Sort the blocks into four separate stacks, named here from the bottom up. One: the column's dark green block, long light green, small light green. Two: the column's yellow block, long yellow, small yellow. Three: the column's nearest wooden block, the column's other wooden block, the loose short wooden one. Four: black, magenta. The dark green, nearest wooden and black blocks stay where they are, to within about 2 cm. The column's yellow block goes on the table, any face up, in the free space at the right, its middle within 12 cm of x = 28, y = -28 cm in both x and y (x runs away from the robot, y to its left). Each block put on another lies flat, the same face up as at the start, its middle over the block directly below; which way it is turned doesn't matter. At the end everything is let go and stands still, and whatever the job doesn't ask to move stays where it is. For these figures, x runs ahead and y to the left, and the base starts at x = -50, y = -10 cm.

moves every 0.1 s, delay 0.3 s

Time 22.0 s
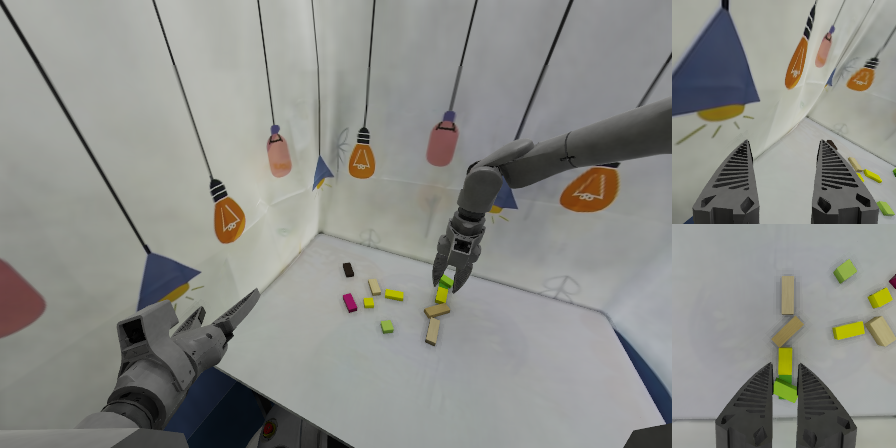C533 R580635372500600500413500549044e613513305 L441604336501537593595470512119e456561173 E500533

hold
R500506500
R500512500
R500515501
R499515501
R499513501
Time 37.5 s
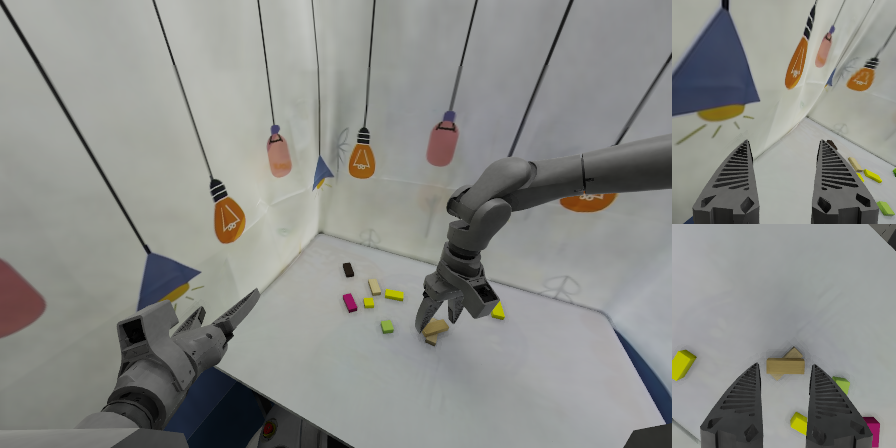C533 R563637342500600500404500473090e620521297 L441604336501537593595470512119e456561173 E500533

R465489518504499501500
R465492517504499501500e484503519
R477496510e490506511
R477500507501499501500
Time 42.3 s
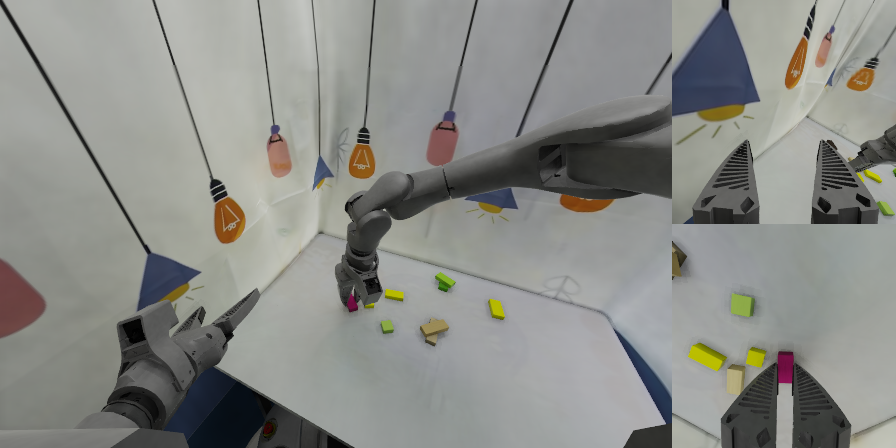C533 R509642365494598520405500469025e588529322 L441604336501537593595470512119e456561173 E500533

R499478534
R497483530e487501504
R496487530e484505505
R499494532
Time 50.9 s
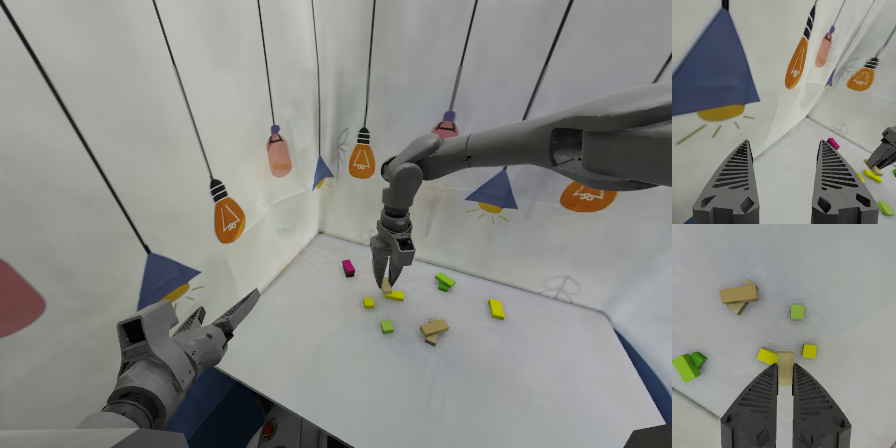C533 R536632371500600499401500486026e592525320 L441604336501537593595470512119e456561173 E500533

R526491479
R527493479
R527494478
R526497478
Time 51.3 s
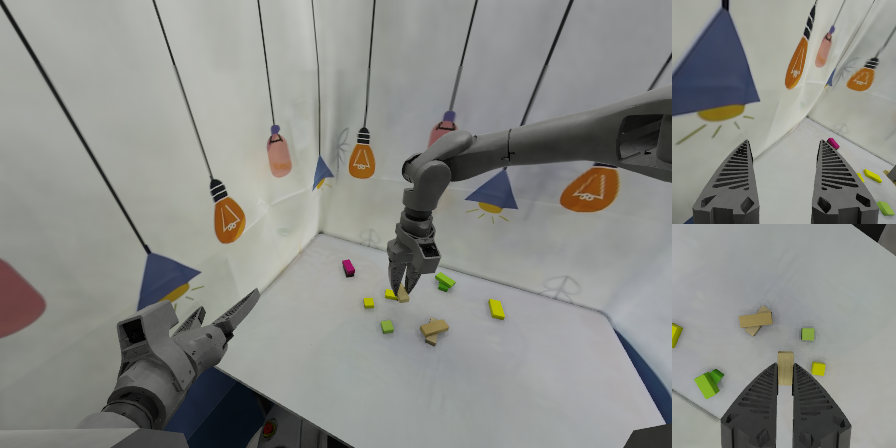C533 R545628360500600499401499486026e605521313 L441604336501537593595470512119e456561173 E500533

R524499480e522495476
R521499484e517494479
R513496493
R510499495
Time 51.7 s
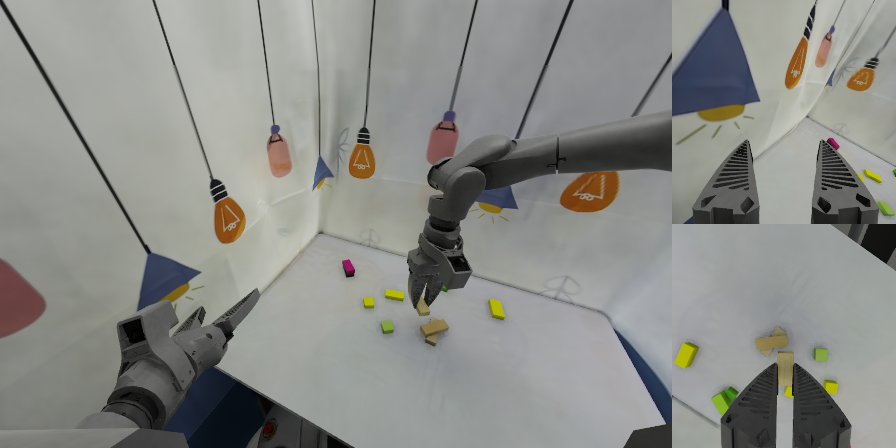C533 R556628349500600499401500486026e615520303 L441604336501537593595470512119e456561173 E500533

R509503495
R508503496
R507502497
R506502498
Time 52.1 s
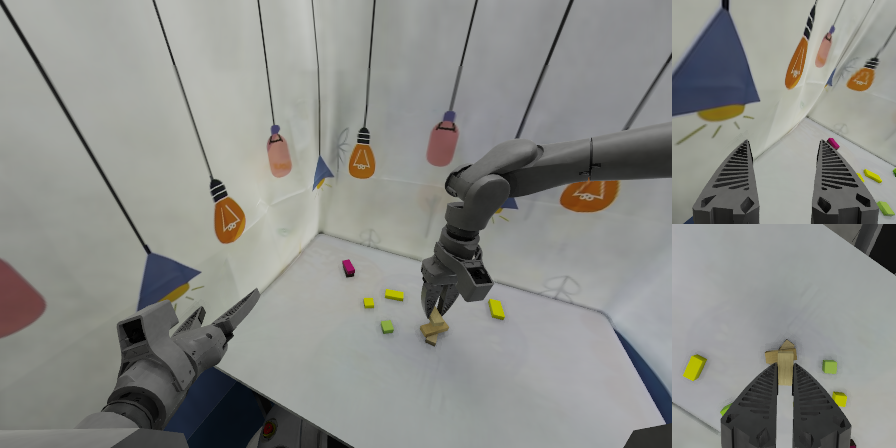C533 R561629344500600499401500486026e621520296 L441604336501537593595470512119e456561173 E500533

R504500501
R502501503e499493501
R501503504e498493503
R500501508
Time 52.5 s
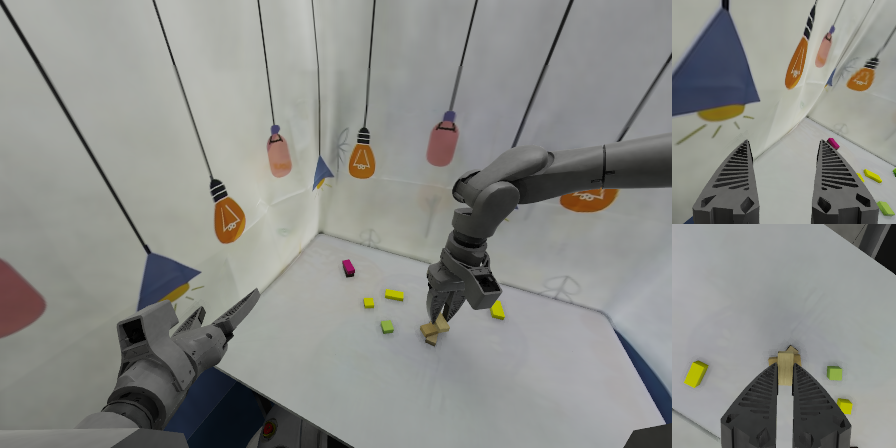C533 R563630341500600499401500487026e623521294 L441604336501537593595470512119e456561173 E500533

R501503507
R502505505
R502504503
R502501502
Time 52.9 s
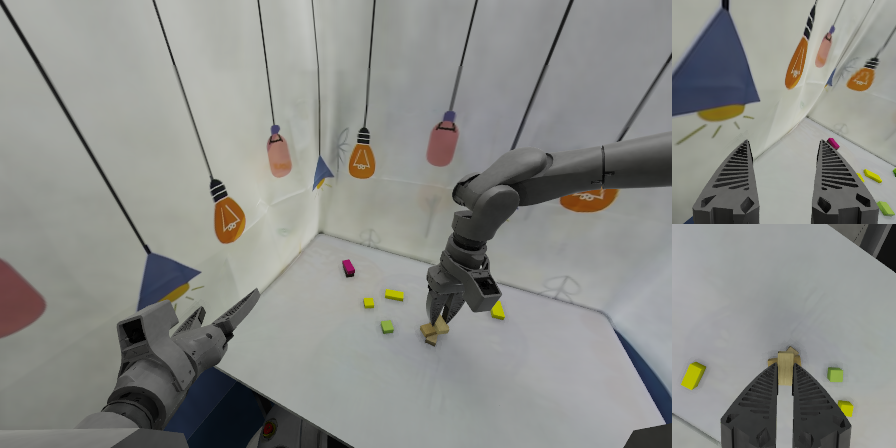C533 R563632341500600500401499487026e622520294 L441604336501537593595470512119e456561173 E500533

R502500503
R502500503
R502500503
R502500503
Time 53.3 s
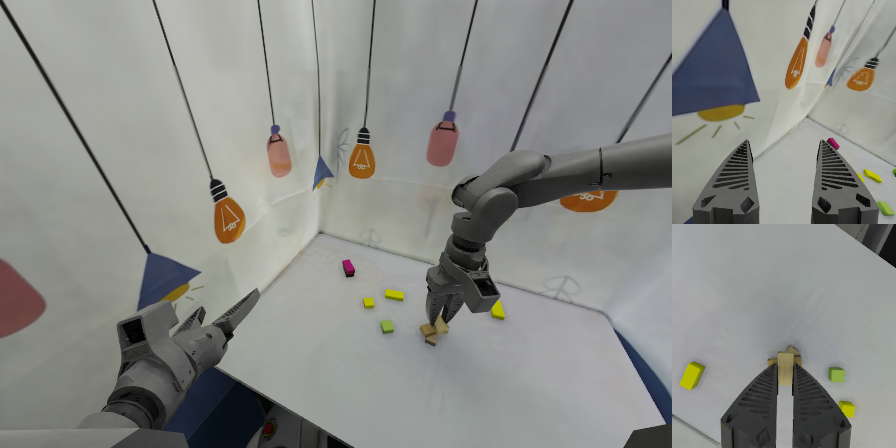C533 R563633341500600500401500487026e622520294 L441604336501537593595470512119e456561173 E500533

R501500502
hold
hold
hold
hold
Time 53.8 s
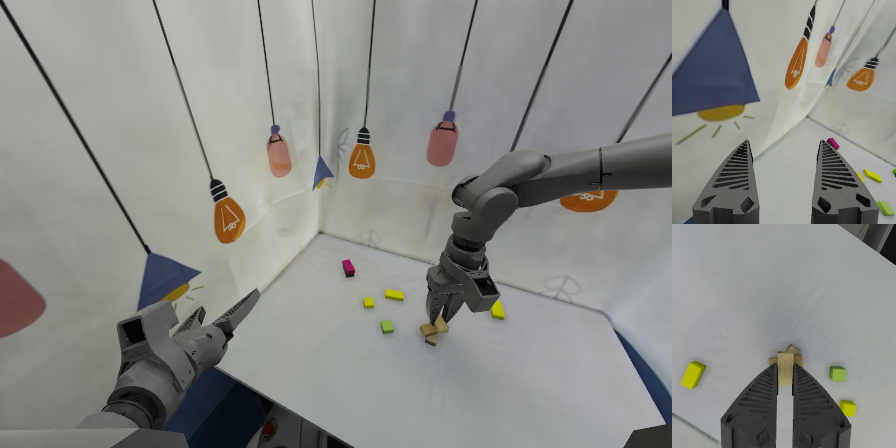C533 R564633342500600500401500487026e622520294 L441604336501537593595470512119e456561173 E500533

hold
R500503500
R499506501
R499507500
R499507500
R500506500
R500505500
R500502501500500500523
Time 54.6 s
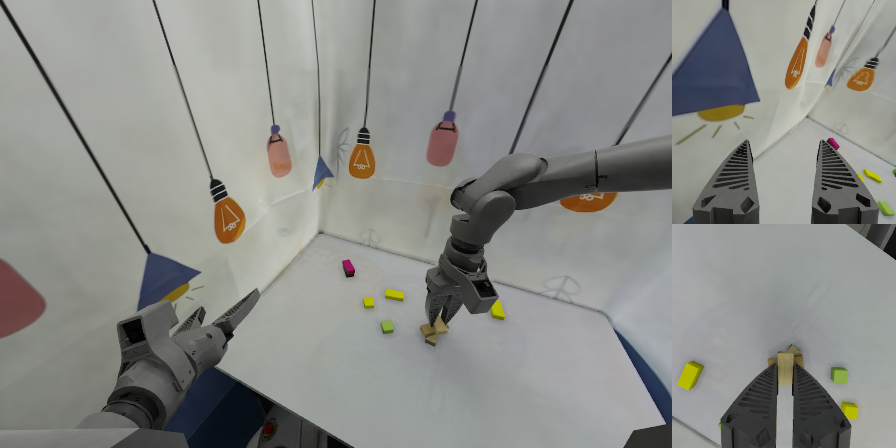C533 R564635342500600500401500486026e622521295 L441604336501537593595470512119e456561173 E500533

R499501501500500500523
R499501500500500500516
hold
hold
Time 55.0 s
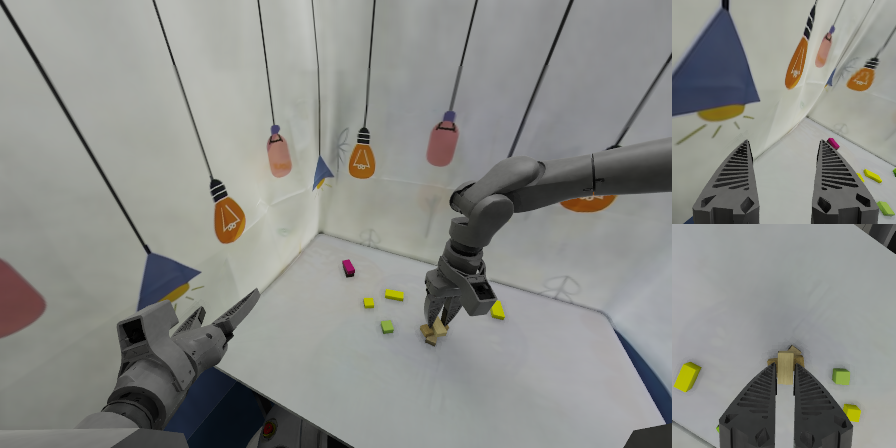C533 R564636342500600500401500486038e622521295 L441604336501537593595470512119e456561173 E500533

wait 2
R500496500
R500493500
R500488501
R500484500
R488485502
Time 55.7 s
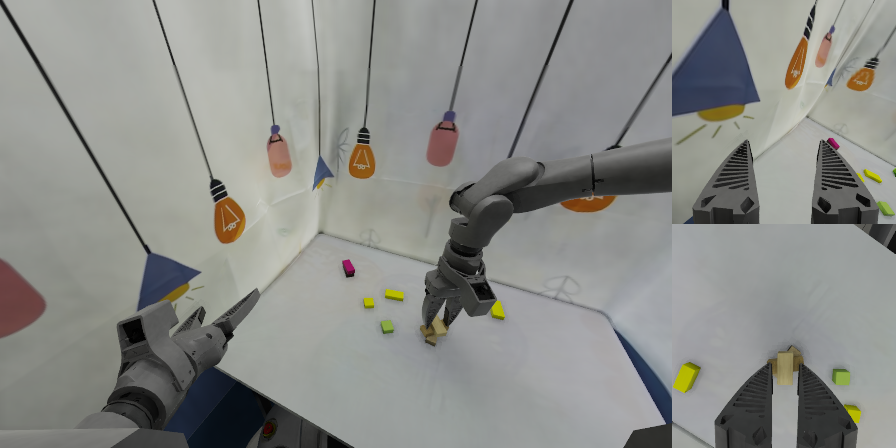C533 R564636342500600500401500487046e622521295 L441604336501537593595470512119e456561173 E500533

R475488503
R466492506
R464496505
R467499503
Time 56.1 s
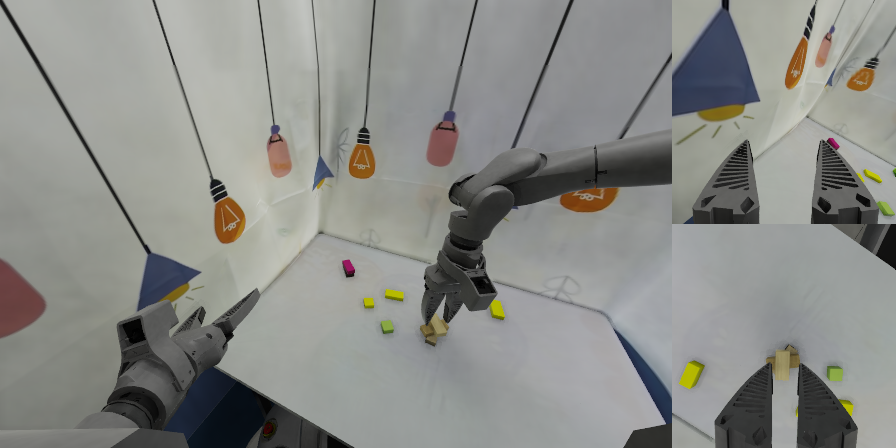C533 R561631342500600499401500487046e621519296 L441604336501537593595470512119e456561173 E500533

R467502503
R469504503
R473504502
R481503501
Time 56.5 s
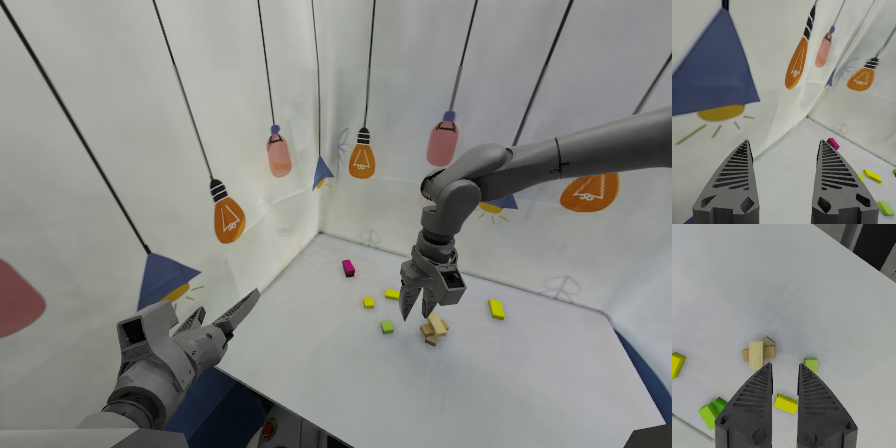C533 R547630344500600500401500487046e614517304 L441604336501537593595470512119e456561173 E500533

R486504501
R488506501e488497509
R489506501e489496508
R492504501
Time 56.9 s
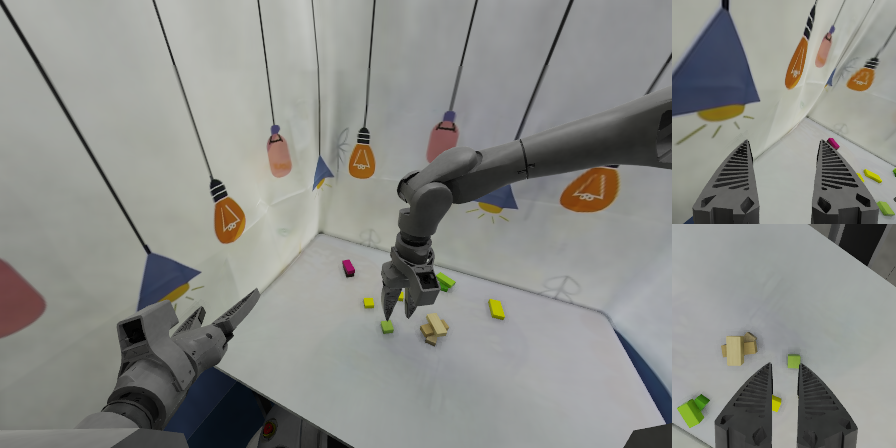C533 R538632345500600500401500486046e607517311 L441604336501537593595470512119e456561173 E500533

R494502501500501500500
R497504499
R498505498
R500506499
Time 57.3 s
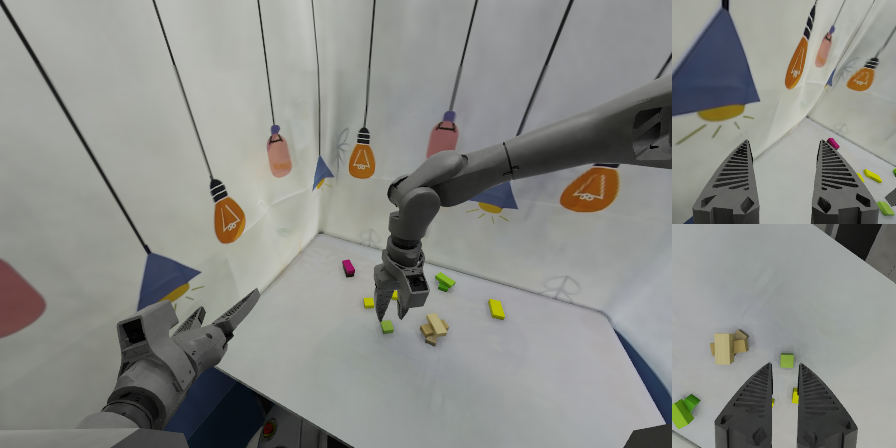C533 R534634346500600501401500486046e604517313 L441604336501537593595470512119e456561173 E500533

R501506500
R501506500
R501504499
R501503499
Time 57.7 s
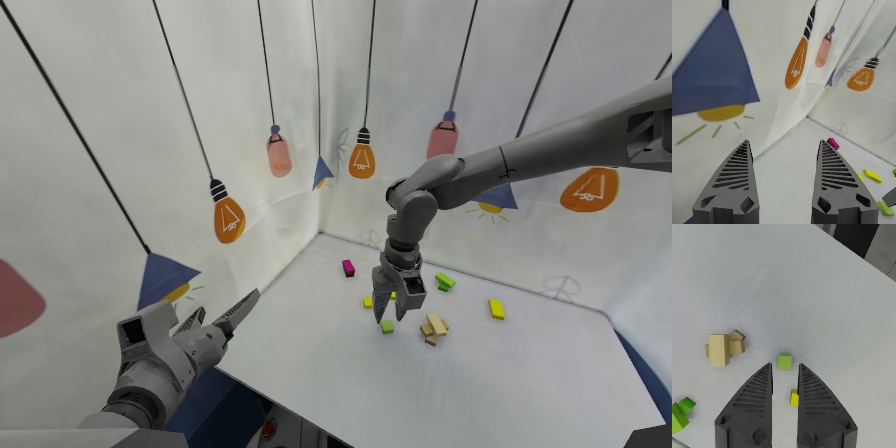C533 R533636346500600500401500487046e603518314 L441604336501537593595470512119e456561173 E500533

R501502500
hold
hold
hold
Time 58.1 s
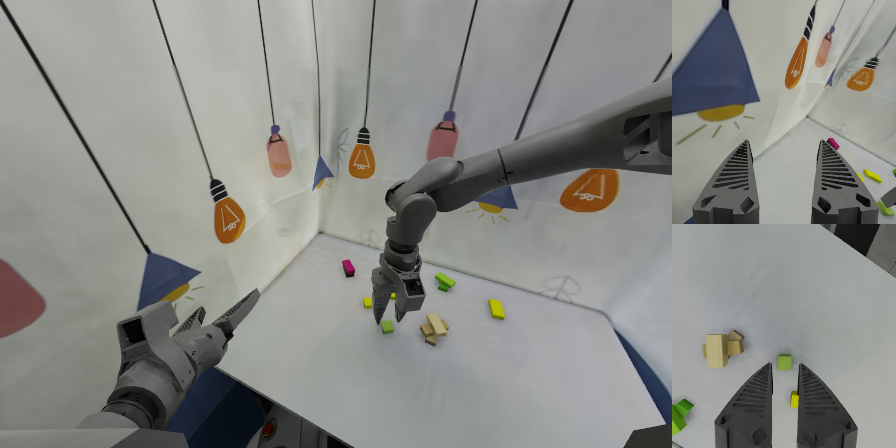C533 R533637346500600500401500487046e603519314 L441604336501537593595470512119e456561173 E500533

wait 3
R501508499
R501515499
R500516499
R500513500
R500508500
R500505500
R500503500500500500468
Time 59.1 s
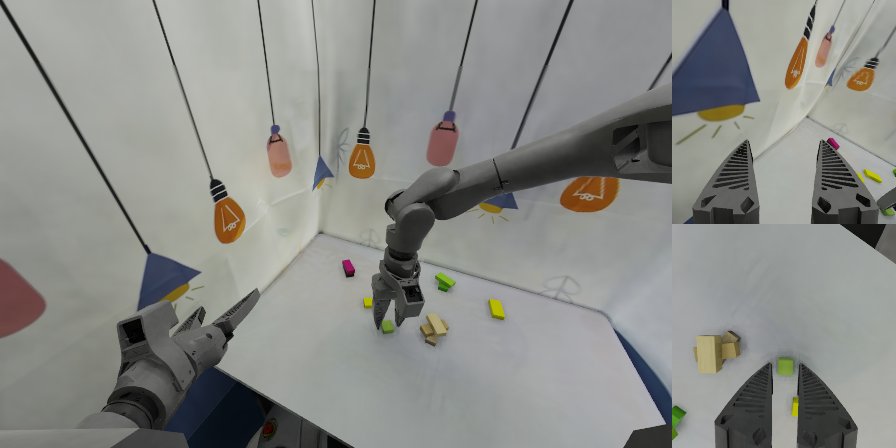C533 R533642345500600500401500487046e602521314 L441604336501537593595470512119e456561173 E500533

R500502500500500500468
R500500501500500500485
R500500501500500500488
R500500500500500500488
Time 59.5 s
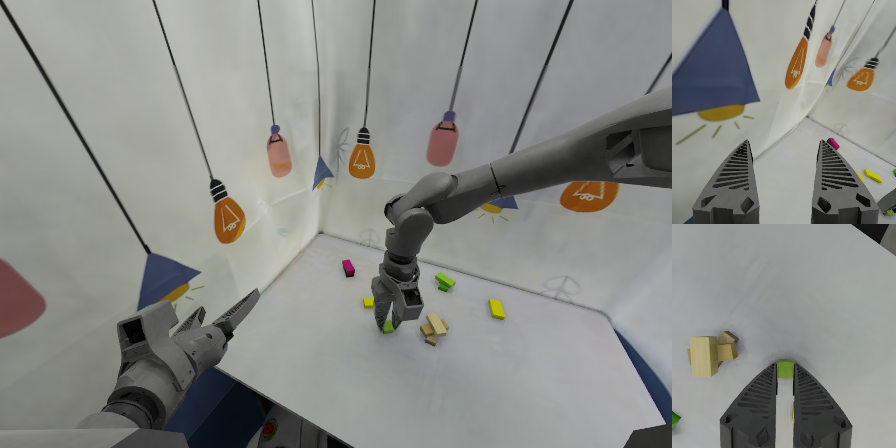C533 R533644345500600500401500487028e602522315 L441604336501537593595470512119e456561173 E500533

R500500499500500500488
R500497499
R500493499
R500488500
R500484501
R507478507
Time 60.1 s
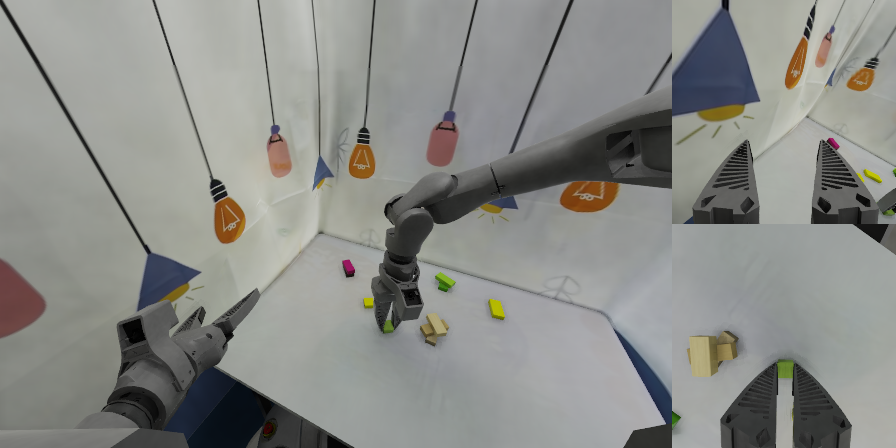C533 R533644345500600500401500487027e602522315 L441604336501537593595470512119e456561173 E500533

R514472513
R521473520
R525478522
R527481522
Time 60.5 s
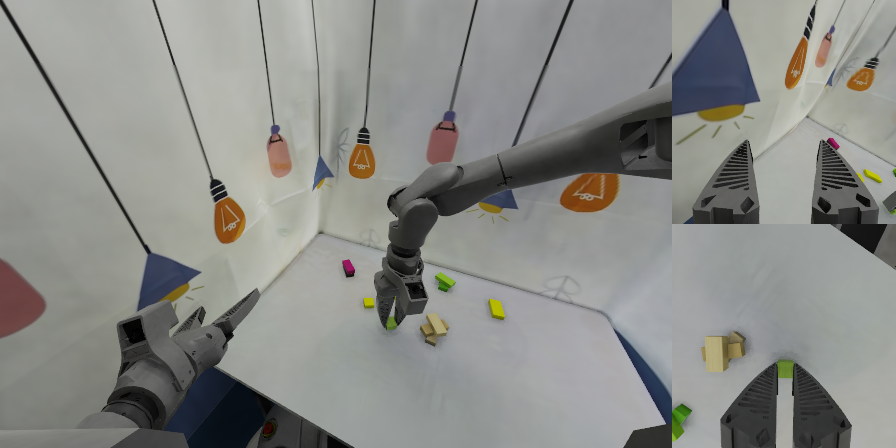C533 R536638346500600499401500487027e604519314 L441604336501537593595470512119e456561173 E500533

R517488515
R519491516
R525492519
R530490523
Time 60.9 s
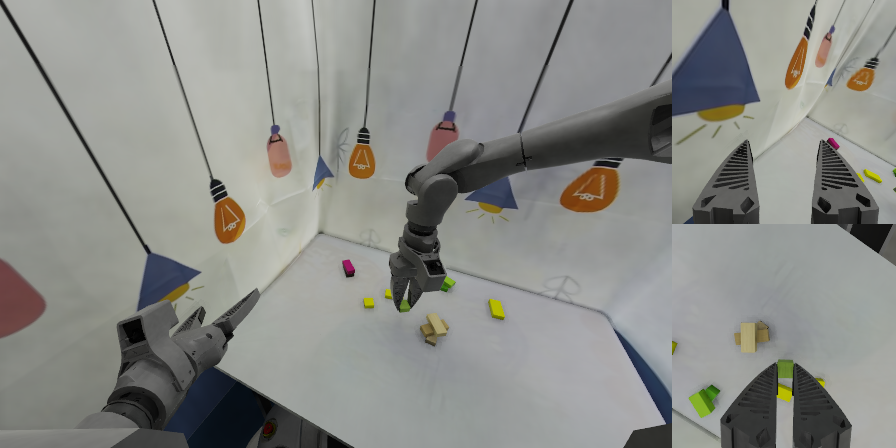C533 R545631353500600499401500487027e607516311 L441604336501537593595470512119e456561173 E500533

R519493515
R519494515e503506498
R525494519e502508499
R530496521
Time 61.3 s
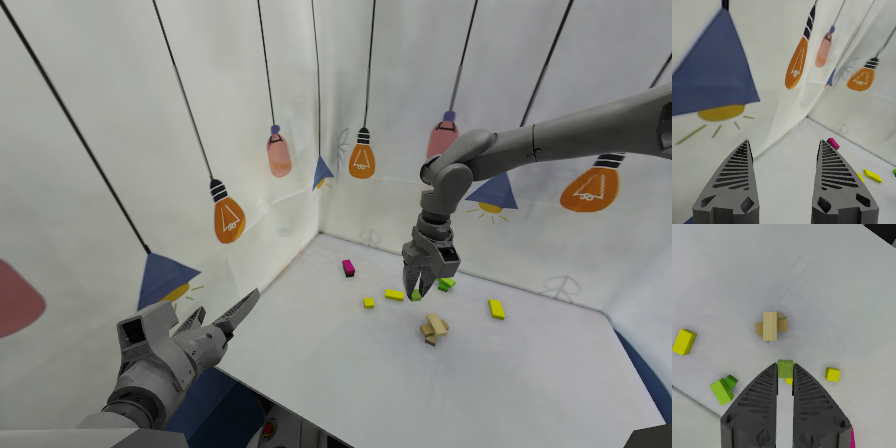C533 R554629360500600500401500487027e609516310 L441604336501537593595470512119e456561173 E500533

R517497513
R517498514
R522498519
R528498521
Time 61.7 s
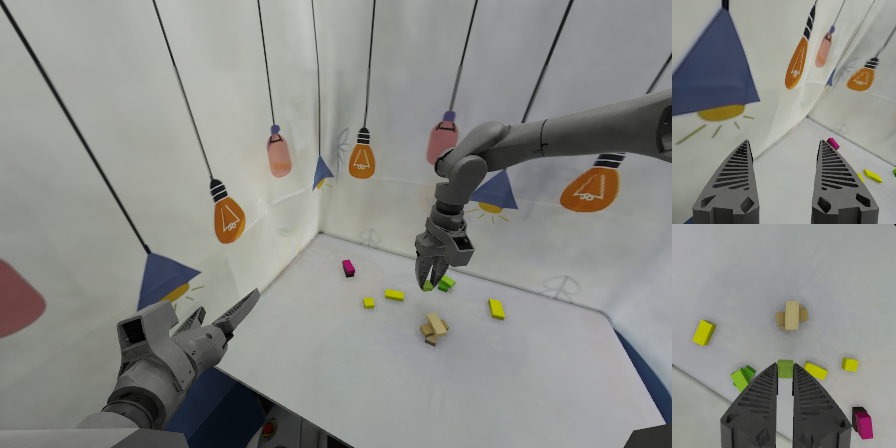C533 R564627367500600500401500487027e609518309 L441604336501537593595470512119e456561173 E500533

R516498513
R516500512
R520501517
R522502516
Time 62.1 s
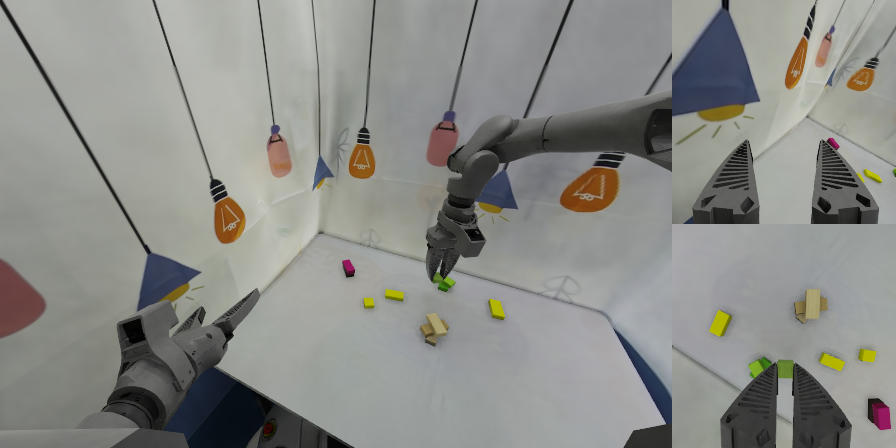C533 R574627374500600500401500487027e607521311 L441604336501537593595470512119e456561173 E500533

R515502511
R511504508
R509505507e492497505
R507504506e493494505
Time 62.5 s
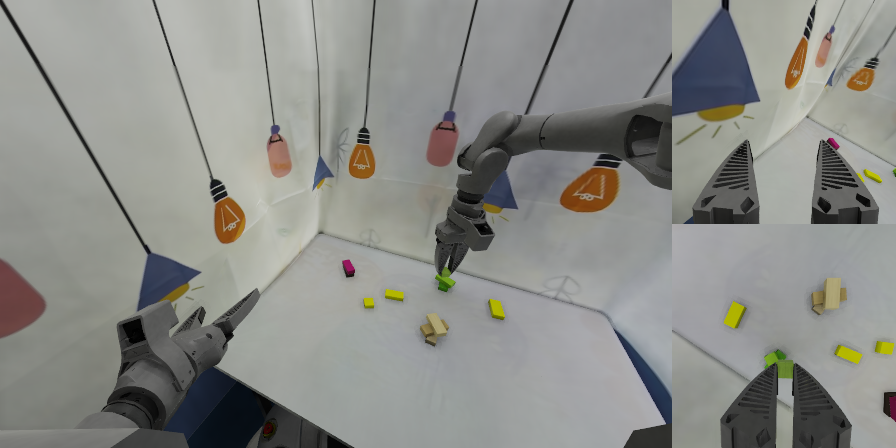C533 R582627380500600500401500487027e604524314 L441604336501537593595470512119e456561173 E500533

R505497513
R504498510
R503500503
R499502501
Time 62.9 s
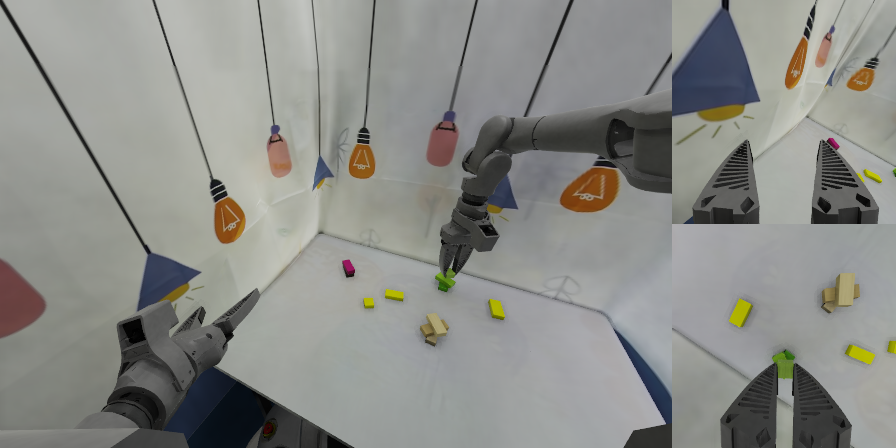C533 R586630383500600499401500487027e601525316 L441604336501537593595470512119e456561173 E500533

R497503501e499491501
R497504501e499489501
R494498508
R493500506
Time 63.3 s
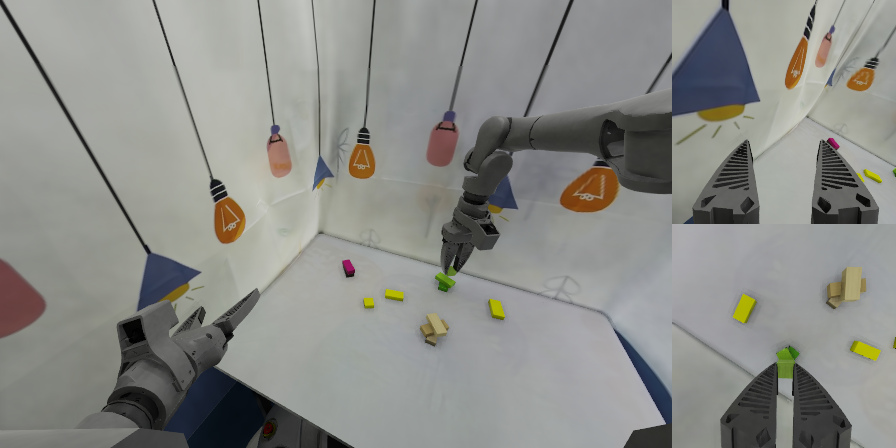C533 R589631383500600499401500487027e599525316 L441604336501537593595470512119e456561173 E500533

R497500503
R498500501
hold
hold
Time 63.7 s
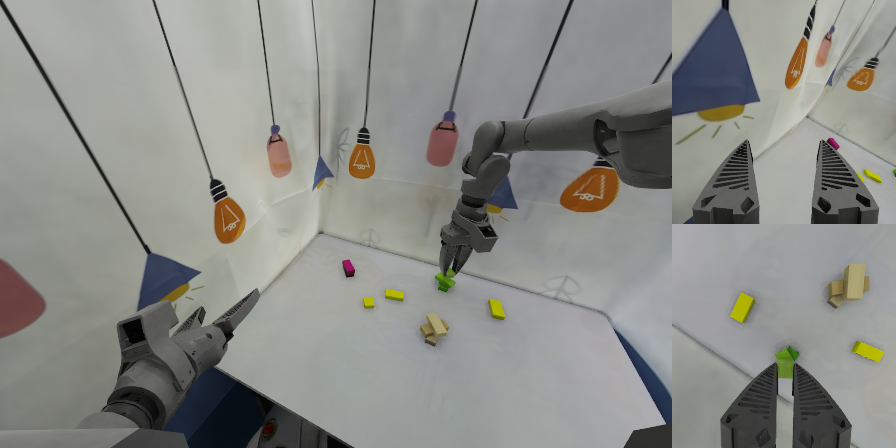C533 R588632384500600500401500487027e599523317 L441604336501537593595470512119e456561173 E500533

R498502500
R498505499
R499507499
R499508499
R499506500e499494501
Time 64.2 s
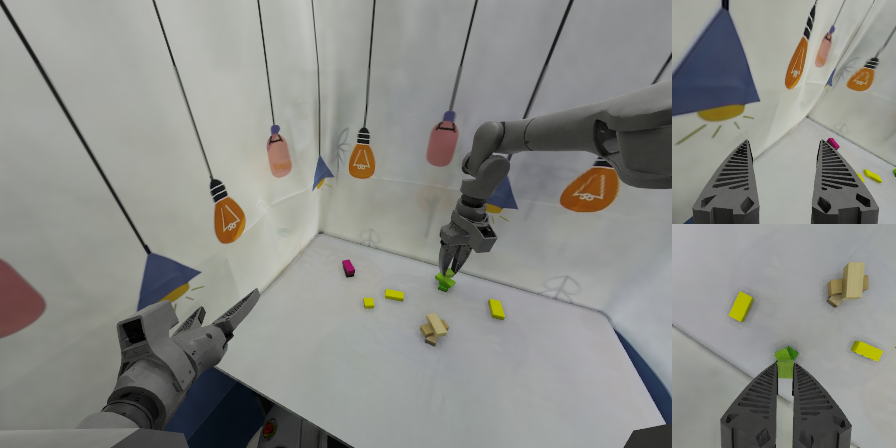C533 R587633384500600500401500487027e599523317 L441604336501537593595470512119e456561173 E500533

R500504500e498492501
R500500500500500500490 B500500500
R500500500
R501501499
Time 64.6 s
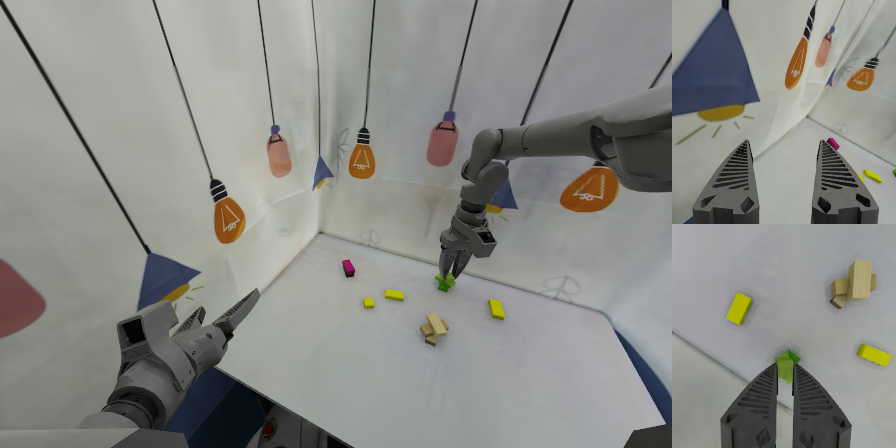C533 R588636383500600499401500487027e599524317 L441604336501537593595470512119e456561173 E500533

hold
hold
R498499501500500501516
R498499501500500501516
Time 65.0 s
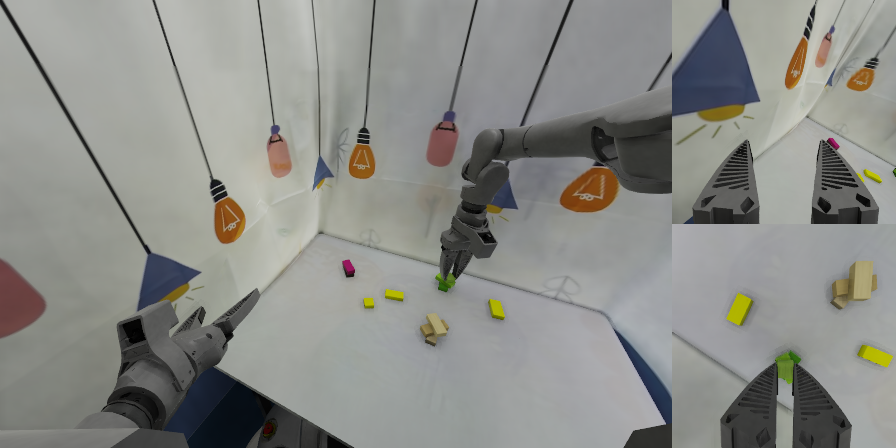C533 R589636383501600499401500487027e599524317 L441604336501537593595470512119e456561173 E500533

R499495500500500500512
R499491499
R498481501500500501509e500482500
R499473502500500501509e499476500
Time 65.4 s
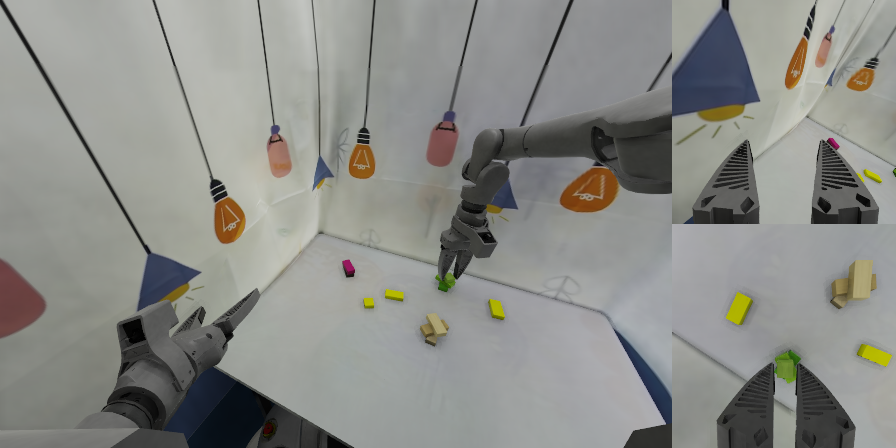C533 R589636383500600499401500487040e599524317 L441604336501537593595470512119e456561173 E500533

R497473506501500501505
R497480504
R500490501
R500495501
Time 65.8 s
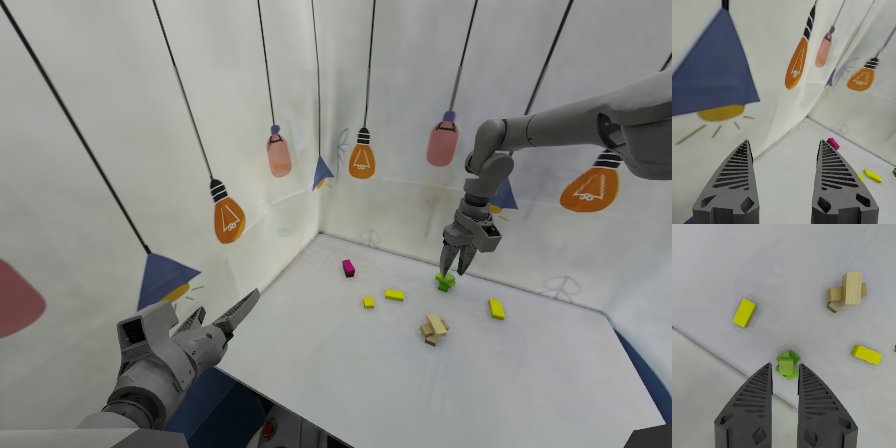C533 R589630382500600498401500487047e599519317 L441604336501537593595470512119e456561173 E500533

R500497500
R500498500
R500498500
hold
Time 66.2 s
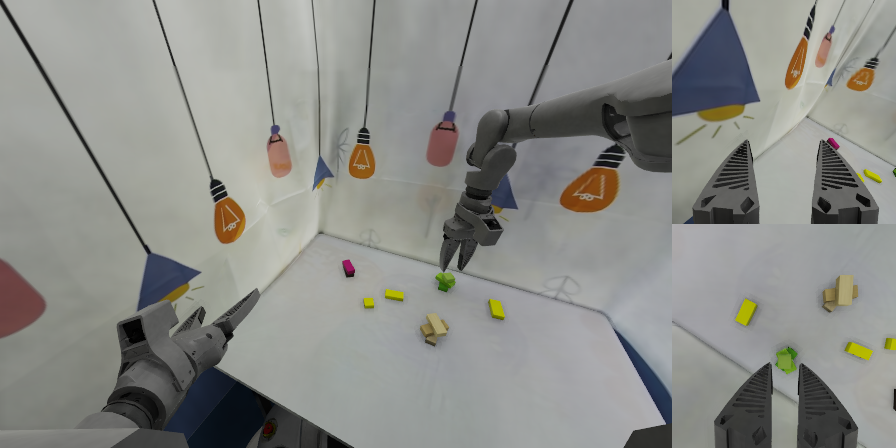C533 R588627383500600499401499487047e599517317 L441604336501537593595470512119e456561173 E500533

hold
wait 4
R486500497500504500523
R472500493500507500523
R468500495501507499513
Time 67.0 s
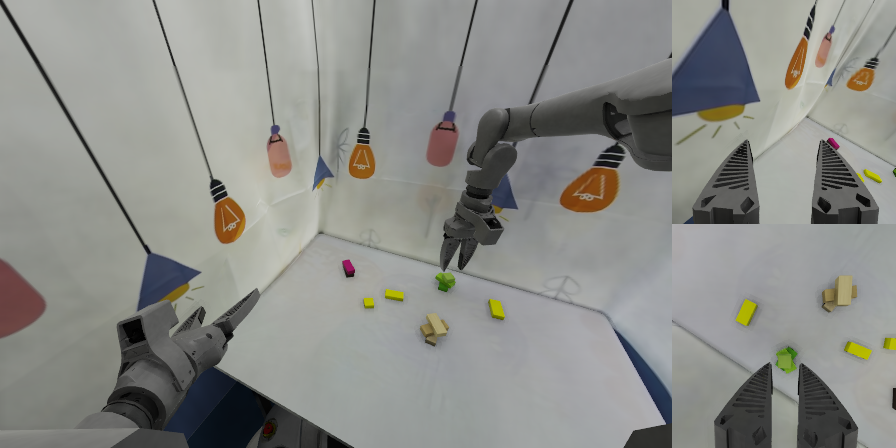C533 R588626383500600499401499487047e599516316 L441604336501537593595470512119e456561173 E500533

R468500496502507499500
R467500495502507499500
R480499498501504499500
R480500498501504499500
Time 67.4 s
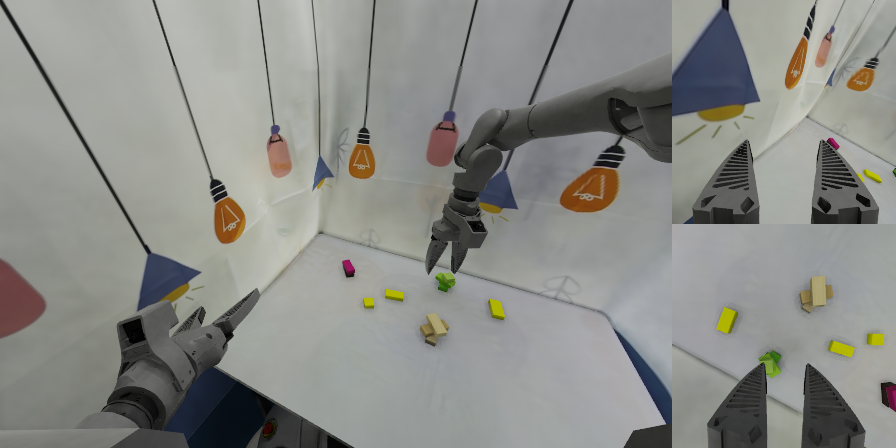C533 R577627379499600498400499497069e600513316 L441604336501537593595470512119e456561173 E500533

R472503496501506499500
R466503494500507499500
R479502496500504499500
R480505496501504499500
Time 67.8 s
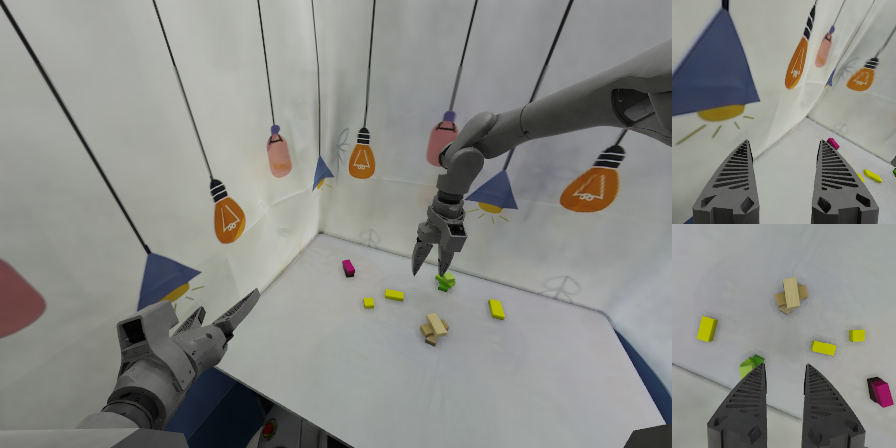C533 R566627377499600499400499505069e599509315 L441604336501537593595470512119e456561173 E500533

R475507495501506499500
R474507494500506499500
R481505497500504499500
R484507498501504500500e498506503
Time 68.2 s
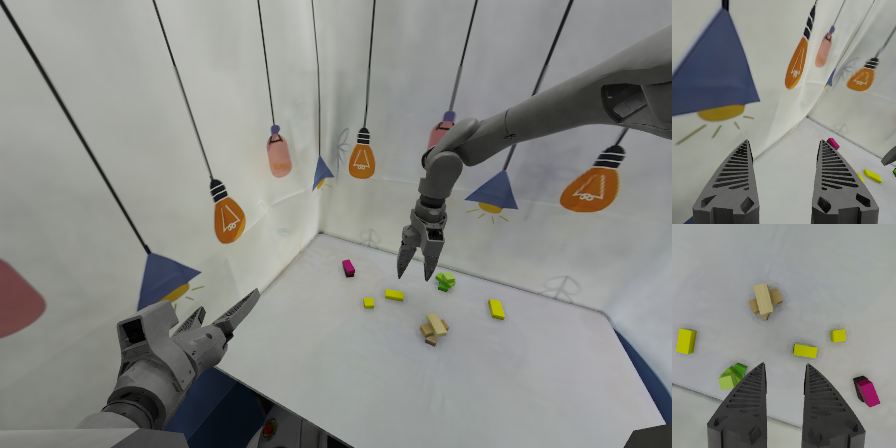C533 R555628375499600499401499513069e597507316 L441604336501537593595470512119e456561173 E500533

R485510497501504500500e499508502
R489511495500504500500
R491509497499503500500
R492507498499503500500
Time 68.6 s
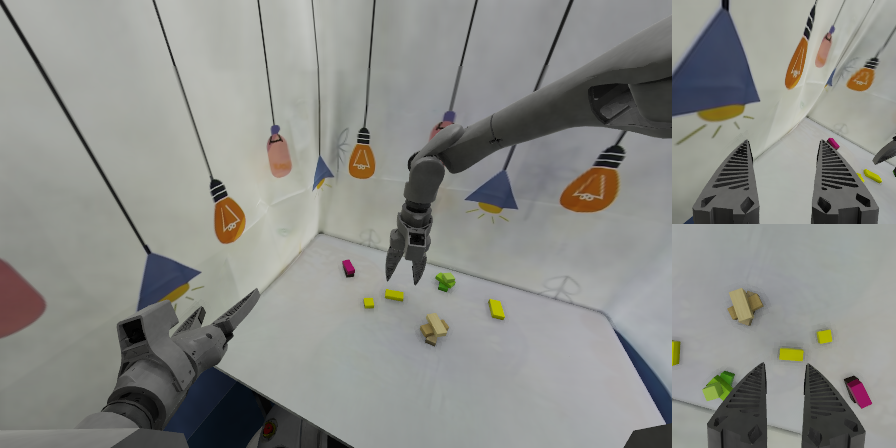C533 R547630374500600500402500520069e594507318 L441604336501537593595470512119e456561173 E500533

R495505499
R497505499
R497506499
R497507499
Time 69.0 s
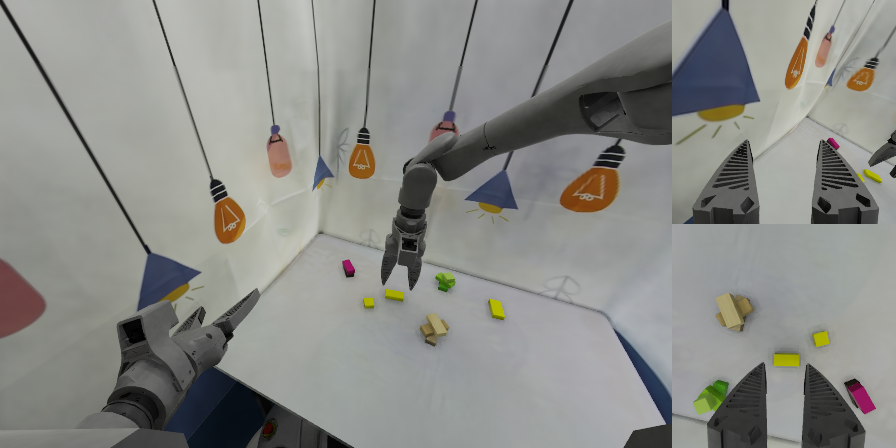C533 R545633373500600500403500524069e594509318 L441604336501537593595470512119e456561173 E500533

R497507500
R498507502
R499504502
R499502501
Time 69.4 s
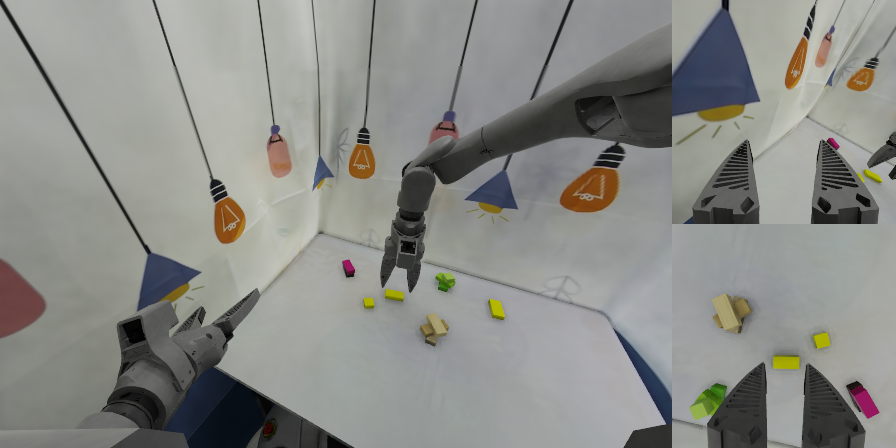C533 R544635372500600499403500525069e593510319 L441604336501537593595470512119e456561173 E500533

R498501501
R498501502
R499501502
R499501501
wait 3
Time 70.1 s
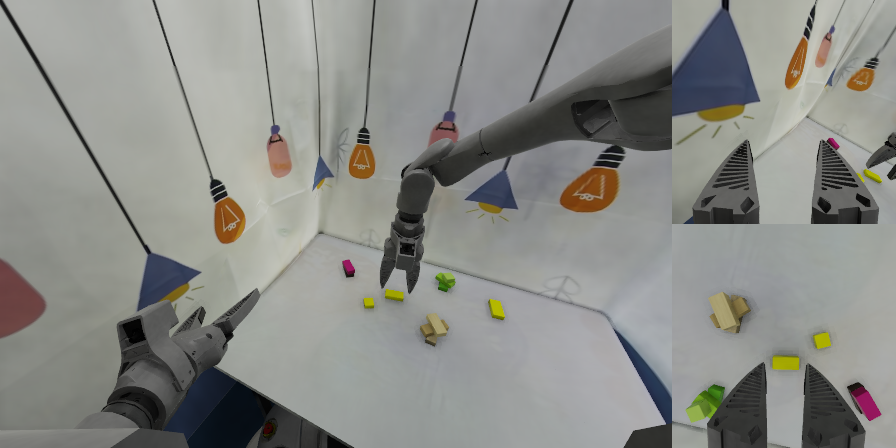C533 R544636372500600499403500525069e593511319 L441604336501537593595470512119e456561173 E500533

hold
R500509500
R500516500
R500516500
R500513499
R501509500
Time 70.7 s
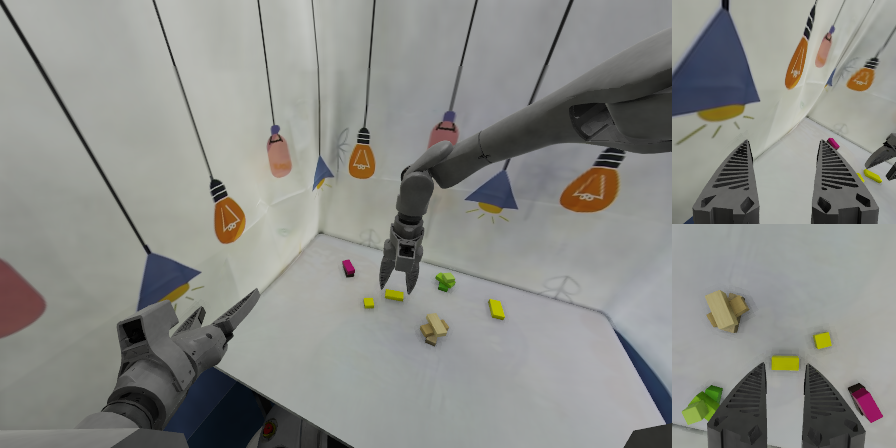C533 R544638373500600500403500524069e593512319 L441604336501537593595470512119e456561173 E500533

R501507500
R502504500500500500471
R502502500500500500471
R502501500500500499487
